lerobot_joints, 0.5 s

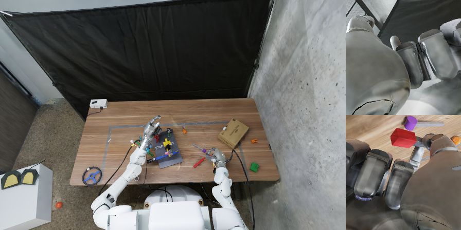R joints -85 -25 -3 -143 -35 -52 16, 448 -240 107, 36 47 -81, -69 72 12, 6, tips -36 -156 227, -36 -169 228, -13 -144 130, 6 -146 130, 25 -150 123. L joints 40 40 44 -96 -73 -31 -10, 574 73 362, 6 -74 67, 95 -16 -26, 35, tips -37 141 236, -38 184 236, -12 143 138, 9 144 134, 28 149 125. Camera -86 2 1391, 56 -1 -83, -4 -100 -2
{"right_j1.pos": -84.9, "right_j2.pos": -24.9, "right_j3.pos": -2.7, "right_j4.pos": -142.8, "right_j5.pos": -35.0, "right_j6.pos": -52.1, "right_j7.pos": 15.9, "right_grip.pos": 6, "right_thumb_x.pos": -35.7, "right_thumb_y.pos": -156.0, "right_thumb_z.pos": 227.0, "right_index_x.pos": -35.7, "right_index_y.pos": -168.5, "right_index_z.pos": 228.2, "right_middle_x.pos": -13.3, "right_middle_y.pos": -144.2, "right_middle_z.pos": 130.4, "right_ring_x.pos": 6.0, "right_ring_y.pos": -145.7, "right_ring_z.pos": 130.1, "right_little_x.pos": 24.7, "right_little_y.pos": -150.5, "right_little_z.pos": 122.7, "left_j1.pos": 39.7, "left_j2.pos": 39.9, "left_j3.pos": 44.2, "left_j4.pos": -96.2, "left_j5.pos": -73.5, "left_j6.pos": -30.7, "left_j7.pos": -10.2, "left_grip.pos": 37, "left_thumb_x.pos": -37.4, "left_thumb_y.pos": 141.0, "left_thumb_z.pos": 235.9, "left_index_x.pos": -37.6, "left_index_y.pos": 184.3, "left_index_z.pos": 235.7, "left_middle_x.pos": -12.1, "left_middle_y.pos": 143.0, "left_middle_z.pos": 138.0, "left_ring_x.pos": 8.6, "left_ring_y.pos": 143.9, "left_ring_z.pos": 133.6, "left_little_x.pos": 28.4, "left_little_y.pos": 149.4, "left_little_z.pos": 125.4}

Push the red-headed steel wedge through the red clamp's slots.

{"right_j1.pos": -78.6, "right_j2.pos": -22.2, "right_j3.pos": -4.0, "right_j4.pos": -145.7, "right_j5.pos": -31.6, "right_j6.pos": -54.7, "right_j7.pos": 19.6, "right_grip.pos": 0, "right_thumb_x.pos": -35.7, "right_thumb_y.pos": -155.9, "right_thumb_z.pos": 227.0, "right_index_x.pos": -35.6, "right_index_y.pos": -168.5, "right_index_z.pos": 228.1, "right_middle_x.pos": -13.3, "right_middle_y.pos": -144.2, "right_middle_z.pos": 130.4, "right_ring_x.pos": 6.0, "right_ring_y.pos": -145.7, "right_ring_z.pos": 130.1, "right_little_x.pos": 24.7, "right_little_y.pos": -150.5, "right_little_z.pos": 122.7, "left_j1.pos": 39.4, "left_j2.pos": 35.3, "left_j3.pos": 47.0, "left_j4.pos": -93.2, "left_j5.pos": -70.1, "left_j6.pos": -31.9, "left_j7.pos": -7.8, "left_grip.pos": 35, "left_thumb_x.pos": -37.4, "left_thumb_y.pos": 140.9, "left_thumb_z.pos": 235.9, "left_index_x.pos": -37.6, "left_index_y.pos": 184.3, "left_index_z.pos": 235.7, "left_middle_x.pos": -12.1, "left_middle_y.pos": 143.0, "left_middle_z.pos": 138.0, "left_ring_x.pos": 8.7, "left_ring_y.pos": 143.8, "left_ring_z.pos": 133.7, "left_little_x.pos": 28.3, "left_little_y.pos": 149.5, "left_little_z.pos": 125.3}
